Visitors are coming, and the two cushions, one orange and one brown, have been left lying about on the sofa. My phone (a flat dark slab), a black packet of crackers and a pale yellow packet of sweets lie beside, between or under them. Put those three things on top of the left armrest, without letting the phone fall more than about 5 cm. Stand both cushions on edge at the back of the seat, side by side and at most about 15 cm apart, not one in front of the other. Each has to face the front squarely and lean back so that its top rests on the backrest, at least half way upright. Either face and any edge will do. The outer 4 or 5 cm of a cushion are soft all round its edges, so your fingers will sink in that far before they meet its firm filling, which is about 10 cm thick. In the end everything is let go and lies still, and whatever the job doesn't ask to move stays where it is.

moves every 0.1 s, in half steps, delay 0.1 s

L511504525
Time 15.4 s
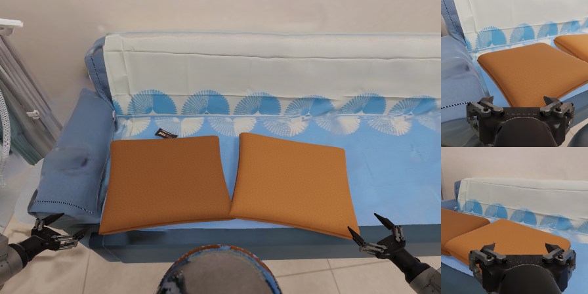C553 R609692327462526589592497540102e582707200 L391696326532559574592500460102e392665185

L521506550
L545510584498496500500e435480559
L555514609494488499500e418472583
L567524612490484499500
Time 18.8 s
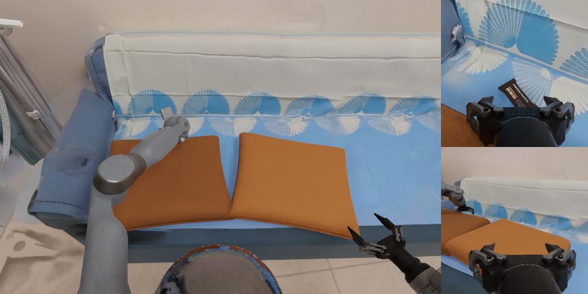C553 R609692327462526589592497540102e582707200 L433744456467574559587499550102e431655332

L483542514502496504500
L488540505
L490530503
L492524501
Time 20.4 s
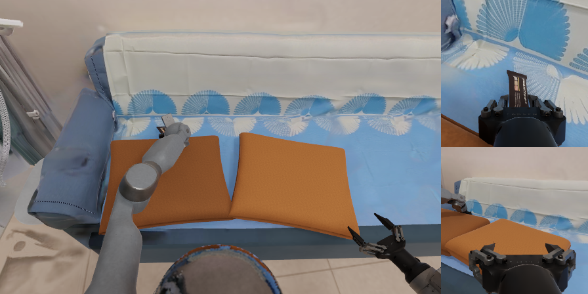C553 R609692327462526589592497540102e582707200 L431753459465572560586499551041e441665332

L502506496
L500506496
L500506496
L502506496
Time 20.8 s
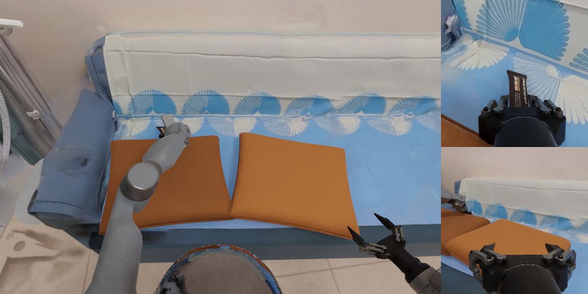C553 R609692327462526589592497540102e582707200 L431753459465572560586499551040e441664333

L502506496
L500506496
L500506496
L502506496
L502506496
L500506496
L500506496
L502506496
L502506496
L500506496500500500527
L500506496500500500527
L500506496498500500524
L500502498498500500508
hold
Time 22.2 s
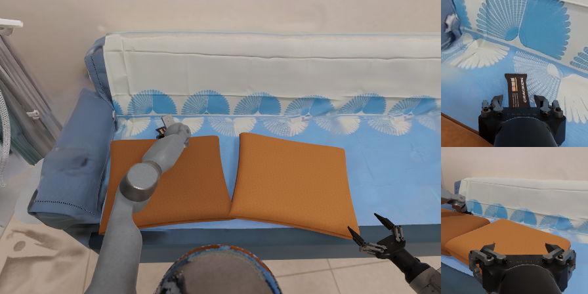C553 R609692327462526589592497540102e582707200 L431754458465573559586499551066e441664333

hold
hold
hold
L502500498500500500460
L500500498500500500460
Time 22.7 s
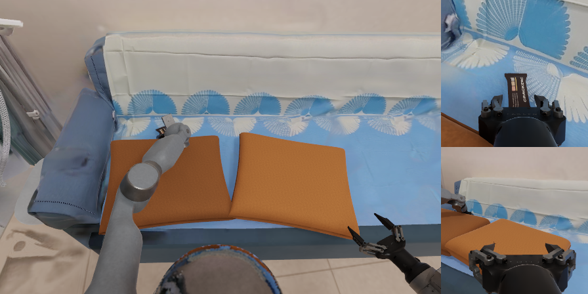C553 R609692327462526589592497540102e582707200 L431754458465573559586499551061e441664333

L498500500500500500460
L496498502500500500460
L496498502500500500460
L500500500500500500460
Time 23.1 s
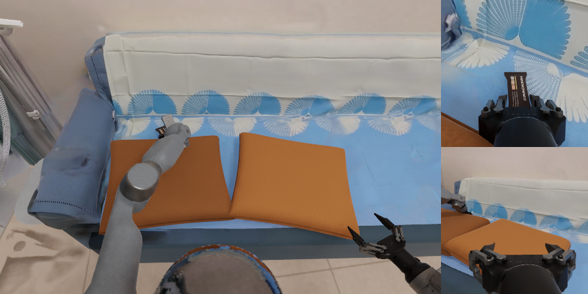C553 R609692327462526589592497540102e582707200 L431754458465573559586499551047e441664333

hold
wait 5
L498470498
L496440496
L487392489
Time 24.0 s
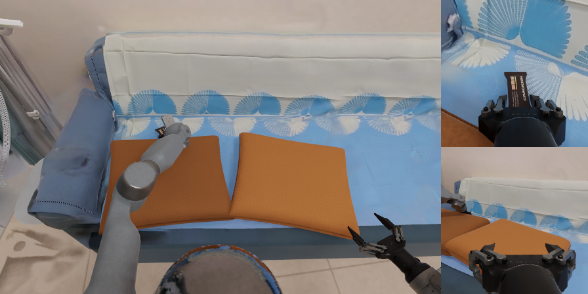C553 R609692327462526589592497540102e582707200 L430752457465573558586500552047e437660332

L483366476
L469366455
L464378439
L450402421
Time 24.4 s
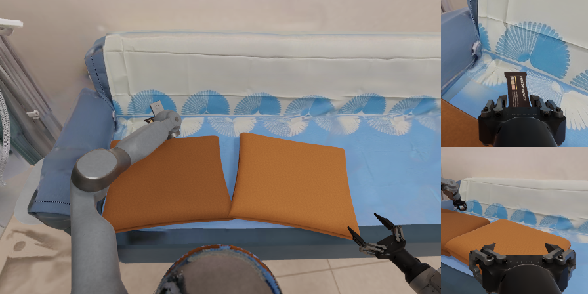C553 R609692327462526589592497540102e582707200 L421725448464573558585500553047e413641327

L443412413
L434428406
L428434403
L426444399
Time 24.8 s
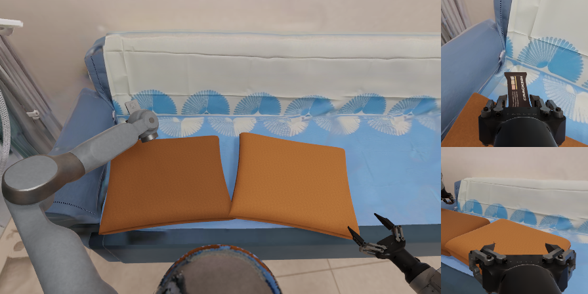C553 R609692327462526589592497540102e582707200 L405710429465573558585500552047e390629310

L423450397
L421460395
L419466393e421518375
L419472393e431530368
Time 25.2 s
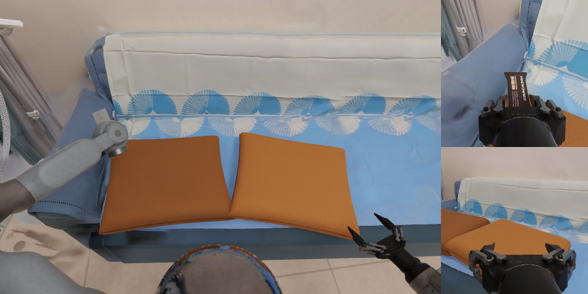C553 R609692327462526589592497540102e582707200 L389703410465573558586500552047e374628290

L421474393
L419476395
L415484394
L415492394
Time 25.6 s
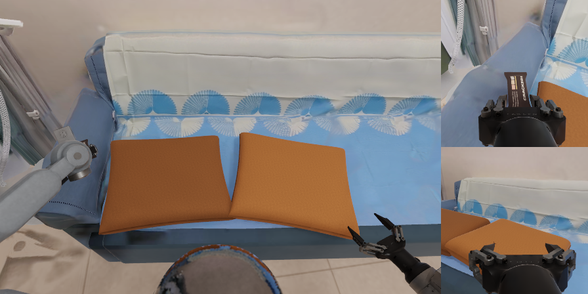C553 R609692327462526589592497540102e582707200 L371699387465573558586500551047e363636262

L415496394
L417508398
L416522400
L443538429
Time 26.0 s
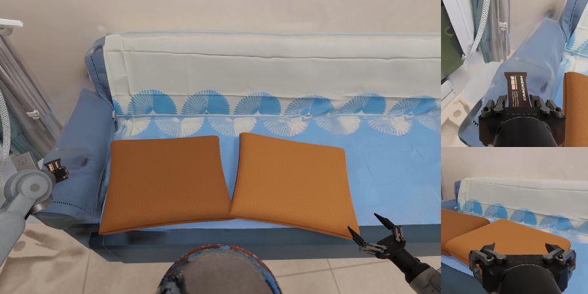C553 R609692327462526589592497540102e582707200 L353701365465573559586500551047e363649235

L466548459
L490542483e504486478
L495532490e499476490
L498514498
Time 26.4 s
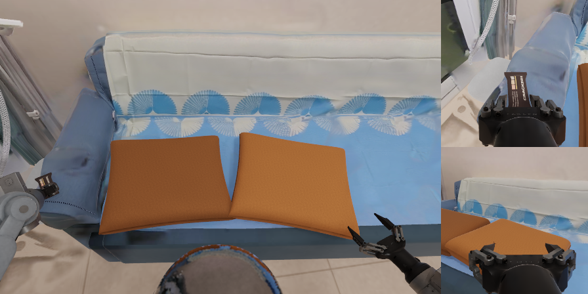C553 R609692327462526589592497540102e582707200 L347709357466573559586499551047e366654223

L498508500
L498504502
hold
hold
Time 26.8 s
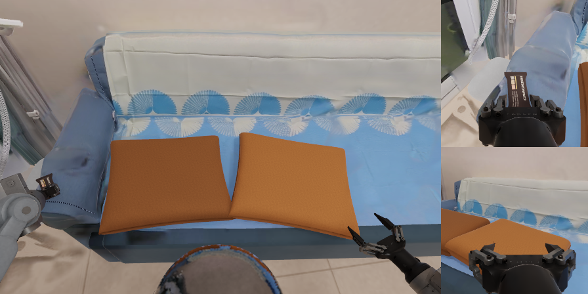C553 R609692327462526589592497540102e582707200 L346710357465573559586499551047e366652223

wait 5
R481502510 L500502498500500500522
R464506518 L500502498500500500522
R438508526499492494493e510478477 L500490498500500500519
R427510533497486490493e528468477 L498474500500500500506
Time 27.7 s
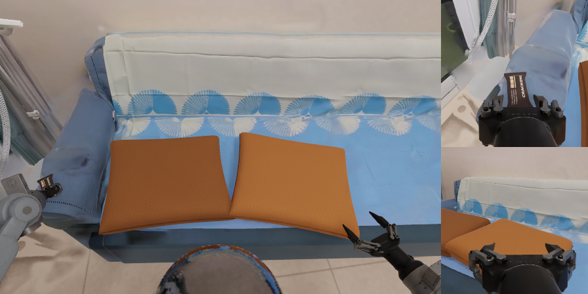C553 R605692329462526589591496540101e582707200 L347711357465573559586499551065e366652223

R411520535490480485495 L502456504512498497500e506494479
R405518540492478483500 L509444507523498494500e512496463
R399514540494472479500 L538450502526520501500
R402512542492468477500e594460533 L563448506527540509500
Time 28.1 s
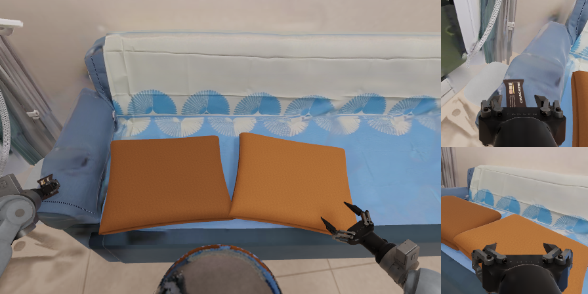C553 R586696338453537580583487554096e593700201 L349701358470565570589493546068e368651217

R405512540491468475500e609448545 L572472499518546514500
R409518535489468473500 L564486500510548521500e518472458
R411518533489466475500 L560498498503548526527e508454475
R415514537491466475500 L550504495497546530527
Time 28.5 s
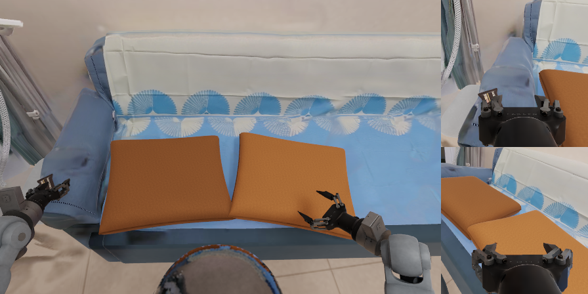C553 R568699346445551566565478572096e613690213 L363698359489556582599504511076e372650208

R421516536491468473500 L546506497495544531519
R423518534491468473500e602386616 L542504500493544531505
R423518534491468473500e597348629 L540506500489544529500
R429526533491468471500 L538504502489542529500
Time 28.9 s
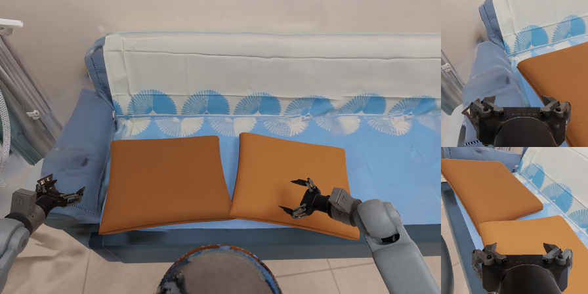C553 R554702352442563551546473585096e630676232 L372700359502559581595523480095e371645208

R431526533491468471500 L534506503487542531500
R441532536491470467500e456120703 L536508500485542532500
R403518552491464471500e412094742 L534506501483542530500e482506544
R388526561490456461500e373052776 L534508501481542528500e479512550
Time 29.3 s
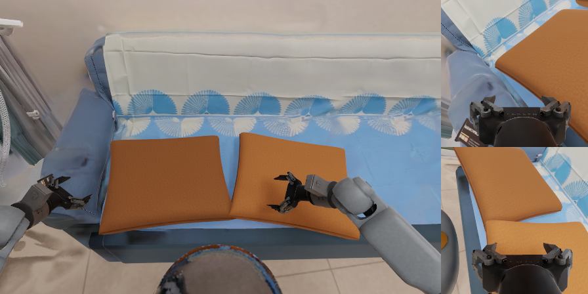C553 R543707356443573538528474592096e637659256 L381704358513572568573540444095e368641216

R374538571489448451500e329028804 L533504507480542526500
R367546578488444443500e287010819 L535508505478542526500
R372562583492444439500e256006816 L532514503476540524500
R388576588493448434500e228016796 L532518501474540523500
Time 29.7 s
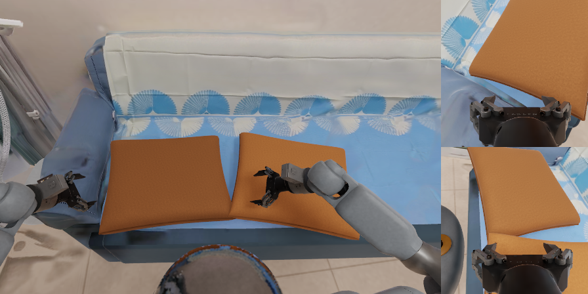C553 R526711360440576525513478597096e632658277 L388707358516584552547539421095e364642228

R423588590499458434500e222044755 L528524501472540523500
R463598596504468435500e221090709 L528530501470538521500
R520600601510484439500e250152650 L520534504473526515500
R570598616517500444500e291232597 L513534505477514510500
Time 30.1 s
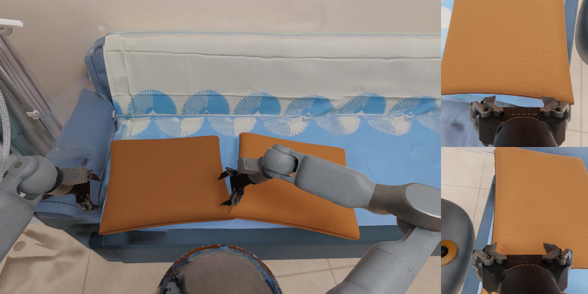C553 R498720359443582504486485598096e615635308 L394714356513595527517525405095e362643246

R600564619520510454500e350312545 L502520502486504505500
R589522588515508470500e421400510 L500504504
R540500534507502489500 L496496502
R506500503 L498496502
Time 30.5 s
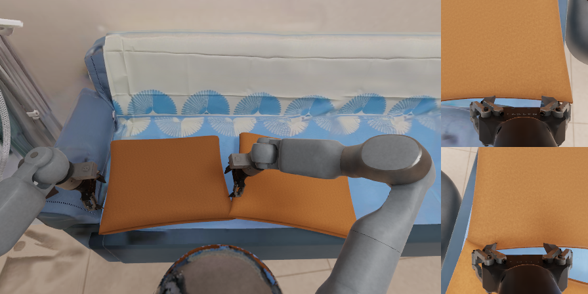C553 R509730373462592512484481597096e592606318 L395718357511598518513517402095e362644254

L500496502
L500496502
L500496502
L500496502
L500496502
L500496502
L500496502
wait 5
R496508500 L502508502
R492514503 L504516504
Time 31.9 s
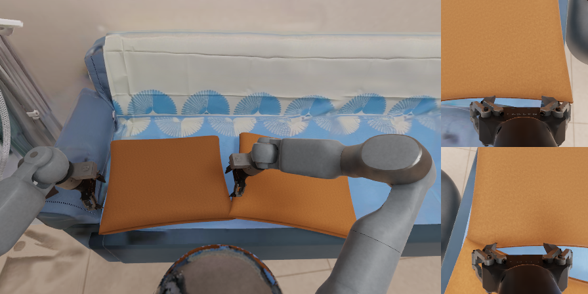C553 R509730374462592512484481597096e591606319 L395717357511598519513518402095e362644255

R484526504 L511530505
R480532506 L515540505
R478536504 L517542504
R478536504 L515542505
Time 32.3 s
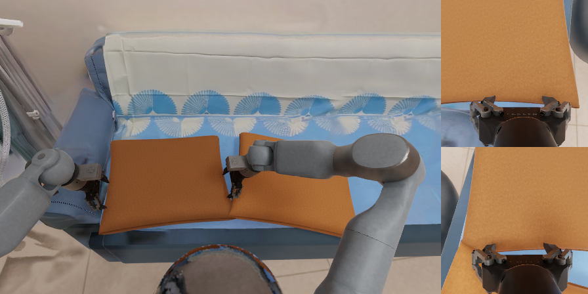C553 R506736374462592512483481597096e589609322 L397723359510598520513518402095e362644257

R476536504 L515542505e502488516
R476536504e492538519 L513544505e502486516
R470520501e493532515 L521526506
R461504496 L533514505
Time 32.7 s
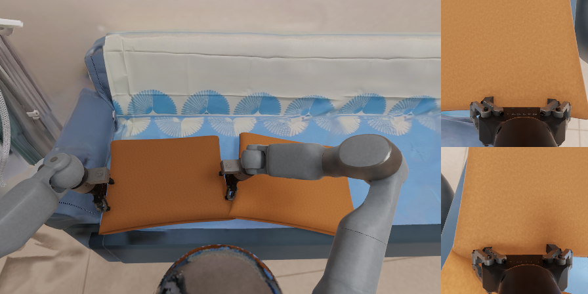C553 R501742375463592512484481597096e585614325 L400730360510598519513517402095e362643260

R457496496 L543506506
R459496496 L543506504
R457494492 L545506504
R448492485501496506500 L553508503
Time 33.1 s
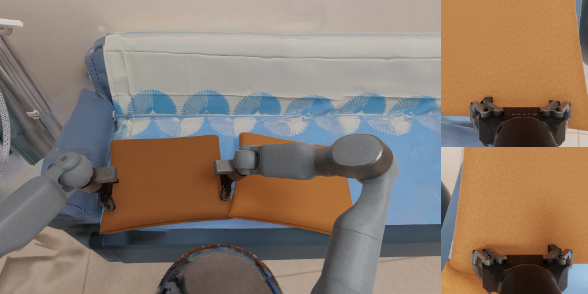C553 R498742376465593513485481597096e583615327 L404731362508598519516518403096e363642263

R448470485499496508500 L550486501500508496500e504486518
R450448483497494508500 L548462497500508496500e503482512
R449412497505494512500e517476484 L546428514508510495500
R445386515516496515500e528468477 L541406532518512496500
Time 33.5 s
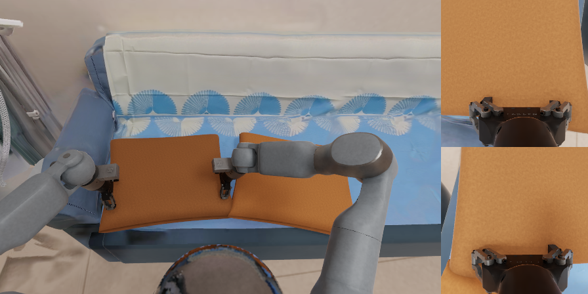C553 R498738377467593514486480597096e582613326 L404727363506598520517519403096e363641264

R439386534524496516500 L536410555526514497500
R436398549528494515500 L533426569528514497500
R437422554530494515500 L534450575530514497500
R437436556530494515500 L532464581530514497500
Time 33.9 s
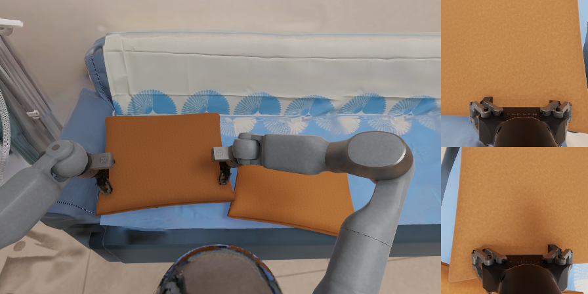C553 R496722389465588531489463592096e586609323 L403711375505593537513536408096e363640263

R437454551528494515500 L534480577528516497500
R437464553530494515500 L534488579530516499500
R438474548527492513500 L536498575528514499500
R438480546527492511500 L535504573528514499500
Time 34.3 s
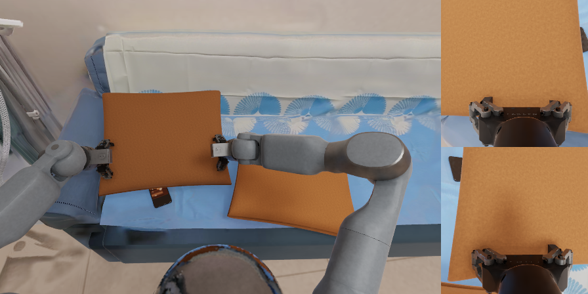C553 R494715407462576553492440580096e586612324 L400706395505580559509559420096e363641264

R438486548529492511500e486544521 L538508575528516499500
R438492546527492511500e486552523 L539510572528516499500
R440496546527494511500 L542512576528516499500
R440498548529494511500 L542516578528516499500
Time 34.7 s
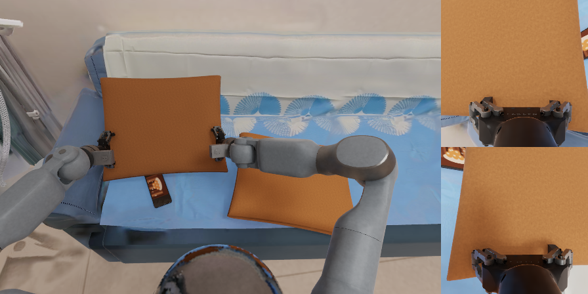C553 R491714420461563567494426567096e584619327 L398707409505567574505574432096e364642268

R439502550529492511500 L540520580528516501500
R441508552527492509500 L542524582528516499500e521502566
R444514562527492507500 L545528590528516499500e528502582
R442518568529492509500e458598522 L544528596526516501500
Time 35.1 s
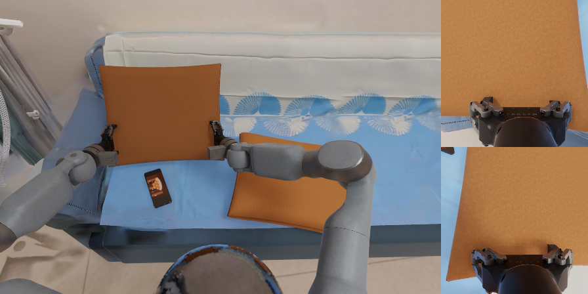C553 R489716436460546579497413549096e578630332 L395709426506549587501587450096e367644277

R443526572525492508500e453608517 L546532600522514500500
R443536570519494508500 L546542598520514498500
R441534572511492507500 L546544598512512497500e569520606
R441538572503490506500 L546548596502510498500e579516609
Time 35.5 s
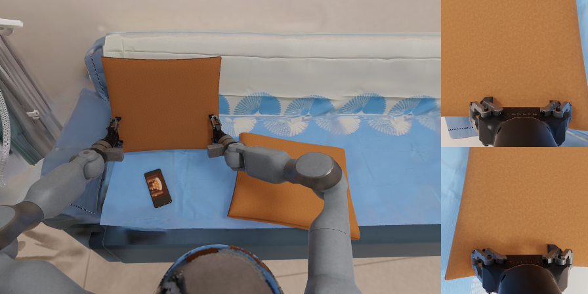C553 R486723456459531586499406533096e568650334 L392718448508535593499594465096e376650296

R447530555501490506500e427582495 L554532577500512500500
R449526535503490506500e439574490 L556528557502510498500
R451528509499490508500 L557532532500510496500
R451522497498492504500 L560528520500512496500e538504536
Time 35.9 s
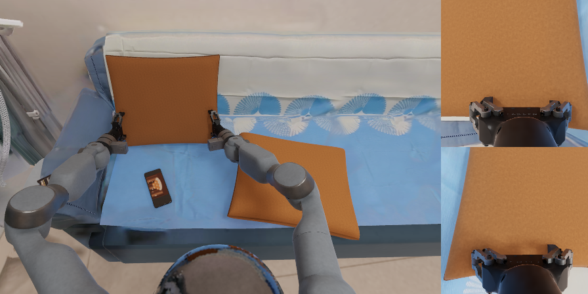C553 R485729468457529585499405532096e556662334 L391723459507535593497594465096e386653308

R453518491498492504500 L564522514500512496500e533496533
R452516487498492504500 L561516510500512498500
R472512483496492504500 L547514503500510496500
R490508483496492504500 L528512499497510494500
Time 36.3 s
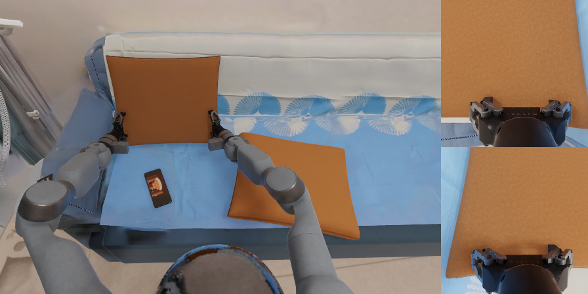C553 R486731469456529585500405532096e553666333 L391725461508534594497594466096e390653312

R503506486497494506500e528512495 L512512497497508492500e511496511
R513506491497498506500e530514495 L498510496497504492500e511494511
R521504490497500506500 L491508493
R525502489 L483502488
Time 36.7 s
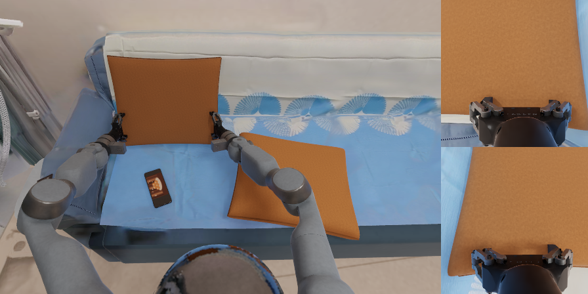C553 R487732467453529583502406534096e559666333 L391726460513535593500594465096e390652312

R526490475 L479490470
R520482462 L480482456
R509488471 L495488470e480466484
R501496488e520504494 L507498489e500482502
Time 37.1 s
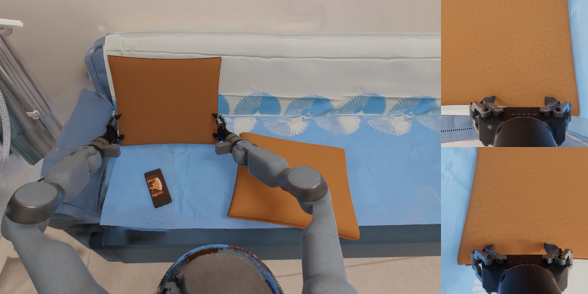C553 R491730462453529583502406534096e567663333 L387724455512535593500594465096e386649308

Re508512495 L510504499
R508504501
R508506501
R506504501
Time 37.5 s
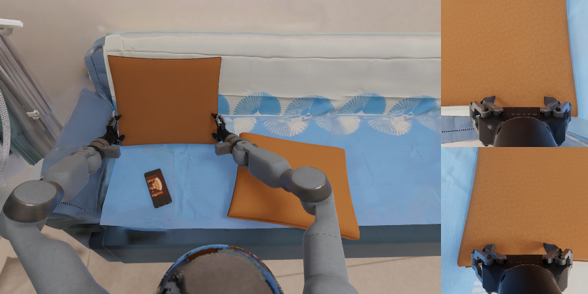C553 R490729461452529583502406534096e569664332 L388724454513535593499594465096e386647308

R506506501
R506504501
R506504499
R506504499
R506504501
R508504501
R508504501
R508504501
R508504501
R508504501
R506502501
